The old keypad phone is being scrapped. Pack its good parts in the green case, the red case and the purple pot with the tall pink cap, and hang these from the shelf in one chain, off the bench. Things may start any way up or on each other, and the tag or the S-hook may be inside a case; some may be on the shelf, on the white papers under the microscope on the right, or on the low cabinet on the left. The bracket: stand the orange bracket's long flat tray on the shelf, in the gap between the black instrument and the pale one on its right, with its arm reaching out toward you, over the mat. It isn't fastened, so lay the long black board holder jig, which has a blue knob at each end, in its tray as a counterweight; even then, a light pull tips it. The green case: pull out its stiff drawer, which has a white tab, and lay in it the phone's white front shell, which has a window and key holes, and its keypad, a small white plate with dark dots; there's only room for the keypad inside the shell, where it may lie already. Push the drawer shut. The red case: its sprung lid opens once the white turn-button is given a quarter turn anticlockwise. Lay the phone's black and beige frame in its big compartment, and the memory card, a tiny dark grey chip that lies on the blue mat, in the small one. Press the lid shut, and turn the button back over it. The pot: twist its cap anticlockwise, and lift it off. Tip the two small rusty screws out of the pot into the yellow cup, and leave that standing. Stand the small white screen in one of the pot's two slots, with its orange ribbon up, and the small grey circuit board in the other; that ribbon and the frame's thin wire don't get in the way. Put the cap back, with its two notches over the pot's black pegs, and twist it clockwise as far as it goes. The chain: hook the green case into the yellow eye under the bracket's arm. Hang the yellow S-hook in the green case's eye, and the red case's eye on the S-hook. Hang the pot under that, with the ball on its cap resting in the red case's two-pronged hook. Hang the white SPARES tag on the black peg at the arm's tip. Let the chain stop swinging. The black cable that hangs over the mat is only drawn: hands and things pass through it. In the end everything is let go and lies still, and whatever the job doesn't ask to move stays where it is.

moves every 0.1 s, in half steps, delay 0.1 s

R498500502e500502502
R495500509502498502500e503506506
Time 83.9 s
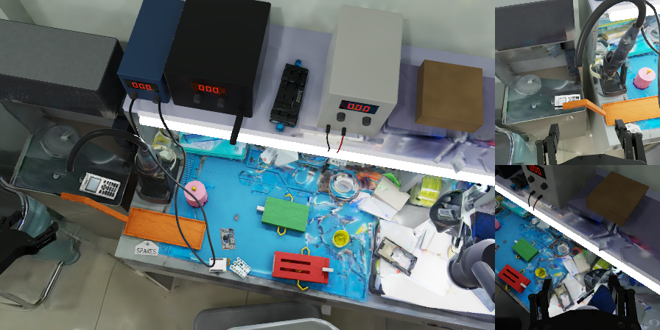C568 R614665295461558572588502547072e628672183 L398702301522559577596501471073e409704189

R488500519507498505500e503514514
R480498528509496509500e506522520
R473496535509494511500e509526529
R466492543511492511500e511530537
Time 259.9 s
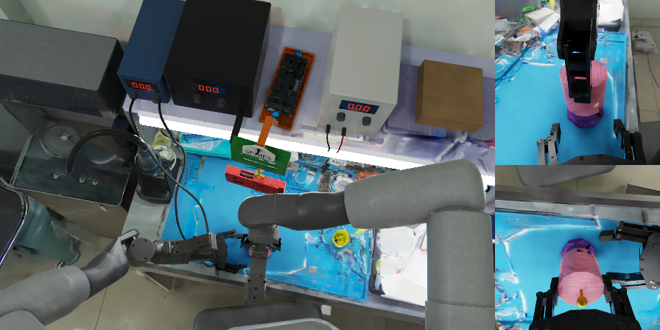C568 R509757297500600499400500509055e575646295 L500767296592538508508500400069e403681252

R502506500
R502504500
R500504500
R500506500
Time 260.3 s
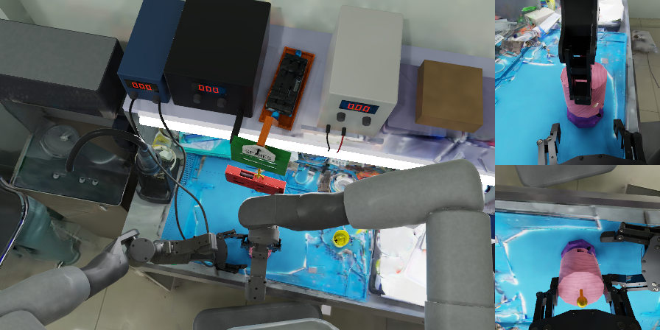C568 R509758297500600499400500509055e575646295 L501767296592538508508500400069e403681252

R500506500
R500506500
R500506500
R500506500
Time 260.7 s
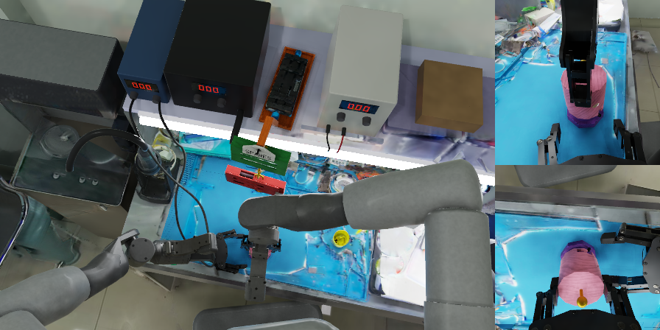C568 R509759297500600499400500509055e575647295 L501767296592538508508500400069e403681252

R500506500
R500506500
R500506500
R500506500
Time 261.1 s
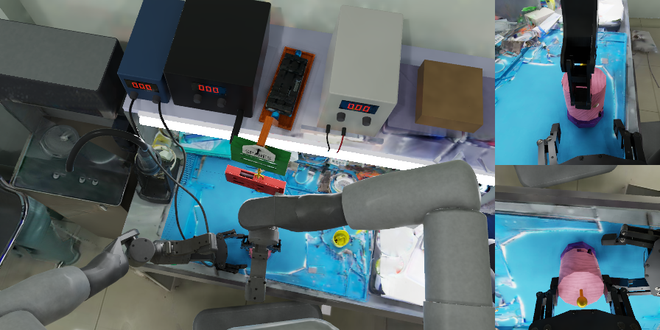C568 R509760297500600499400500509055e574648295 L501767296592538508508500400069e403681252

R500506500
R500506500
R500506500
hold
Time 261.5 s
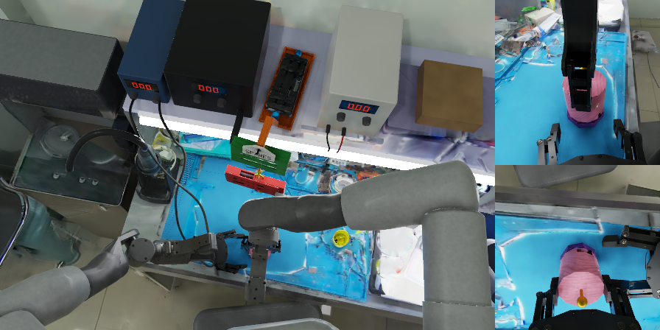C568 R509761297500600499400500509055e574648296 L501767296592538508508500400069e403681253

hold
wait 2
L518508500
L536514501
L550522499
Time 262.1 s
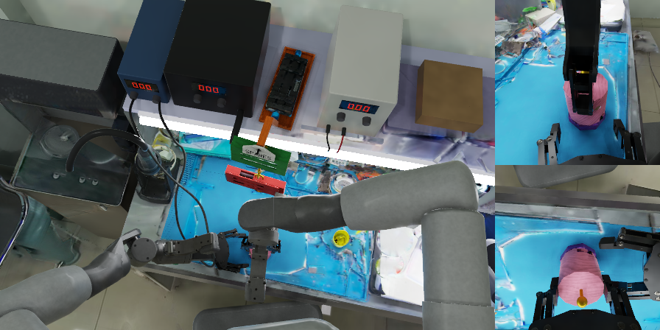C568 R509762297500600499400500509055e574649296 L503768297592538508508501400069e404682253

L553524503
L540518502
L524512502e512520501
L510506503498498500485e504514496
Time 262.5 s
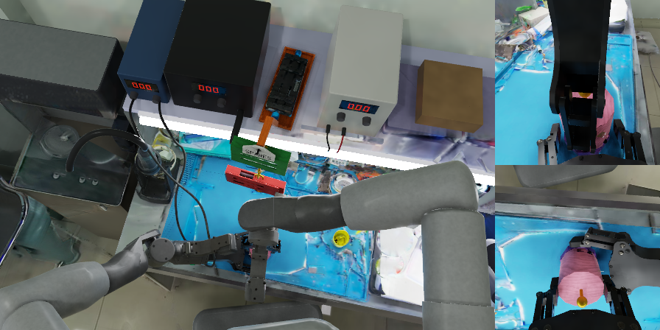C568 R509762297500600499400500509055e574649296 L511771297592538507508500400069e409686257

L504502502498498500485
L502500500500500500490
hold
hold
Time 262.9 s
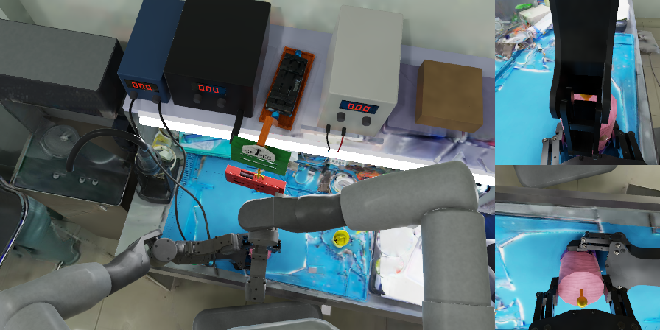C568 R509762297500600499400500509055e574649296 L512772297592538508508500400057e409687256

hold
R500500500500518500490
R500500500500536500490
R500500500500548500490
R502498500498554500490
R502498498498556500490
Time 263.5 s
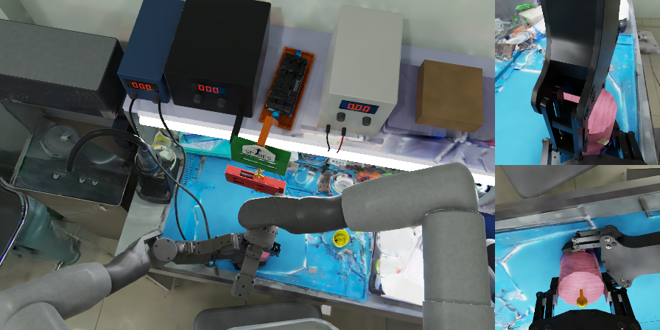C568 R509762297500600499407500536055e575651296 L512772297592538508508500400057e409687256

R500500500500556500490
R500500498500548502490
R500500498500544502490
R500500500498524500490
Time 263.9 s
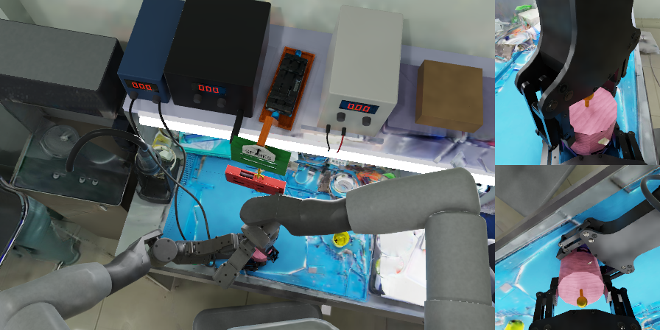C568 R509762297499600500427499569055e578655295 L512772297592538508508500400057e409687256

R500500498498506500490 L498502500500498500507
hold
hold
hold
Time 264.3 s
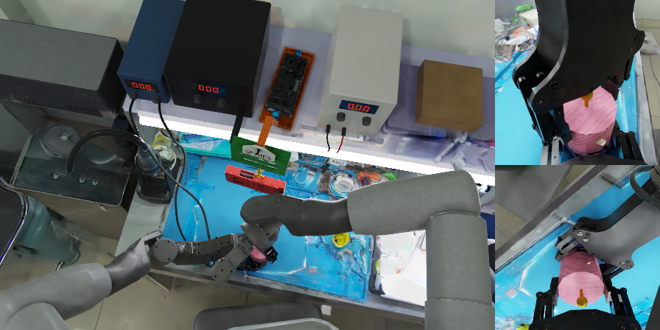C568 R509762297499600500432500573055e579656295 L513772297592538508509500400058e409687256

hold
R502500500500500500514 L498502502500500500490
R502500500500500500514
R500500500500500500511
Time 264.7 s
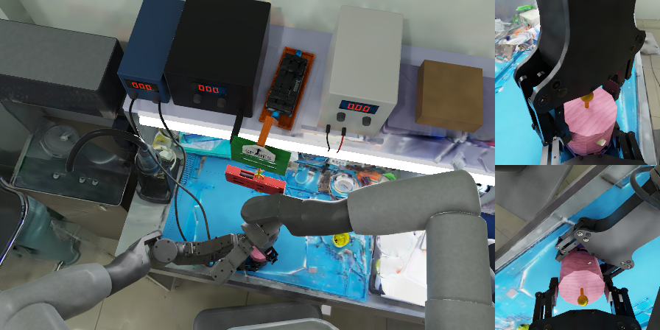C568 R509762297499600499432500573061e579657295 L513772297592537508509500400057e409687256

hold
hold
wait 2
R500480502
R500460502
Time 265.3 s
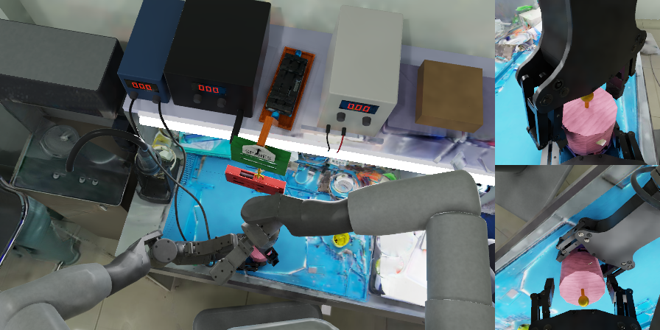C568 R509761297499600499432500573068e580656295 L513772297592537508509500400057e409687256

R503442506
R507434507502500504500
R536448519510498517500
R565466528517496529500
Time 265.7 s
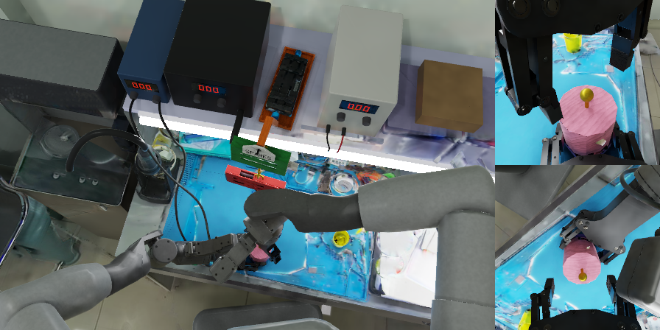C568 R510751298496600501431497573068e586650293 L513772297592537508509500400057e409687256

R583474525515498533500
R582472519513496533500
R579472525515496531500 L503484506498498500490
R573472529515498529500 L505468510498496498490
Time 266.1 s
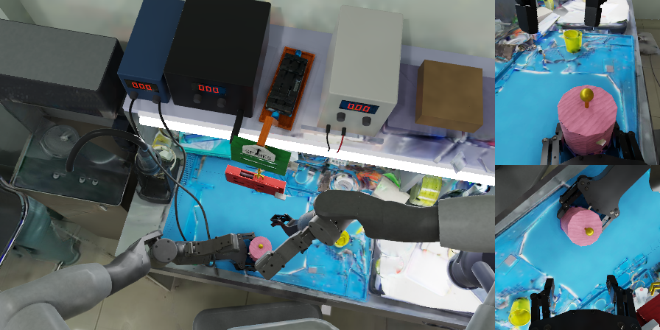C568 R524745303472595511432472568068e613648281 L512772297592538508509499400057e409687256

R557478531512500523500 L522458540493478489490
R545484530509502515500 L538458569486460481490
R524492516505500508500 L544470562480454478490
R509498507 L545478550478454478490e514544479
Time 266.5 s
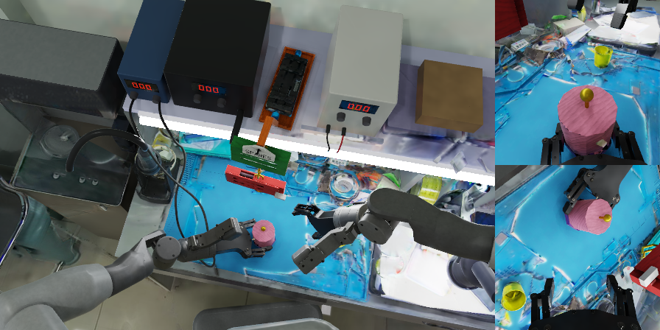C568 R535741309458589518437457565068e628649266 L516766308591532525530490405057e409688255

L546482562480456476490e527554483
L548478582483456471490
L533474573491468473490
L521470552498480476490
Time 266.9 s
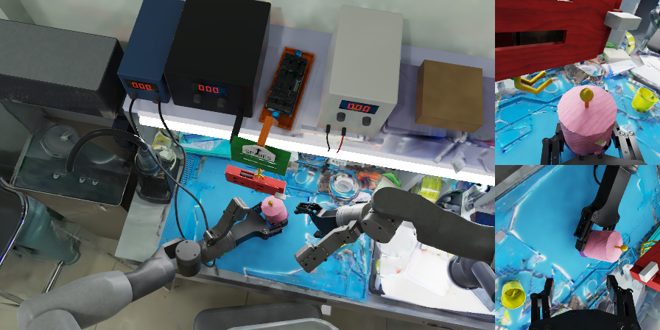C568 R535741309458589518437457565068e629649265 L524762322584522550555470422057e415697253

L509482527501490488490
L505490508
L502494502
L502492502
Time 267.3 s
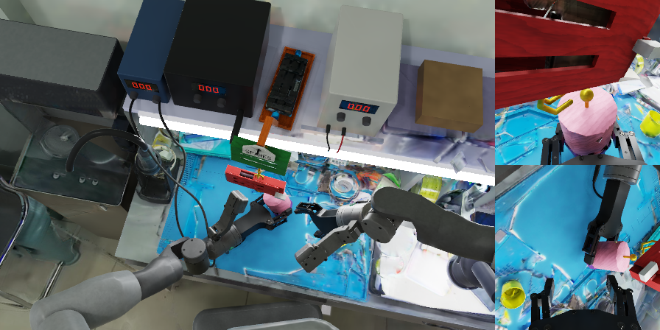C568 R535741309458589518437457564068e629649265 L525760327582516556557466426057e418700253

L502492502
L502492502
L502492502
L502492502
L502494500
L502496500
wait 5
L494492503
L484488505
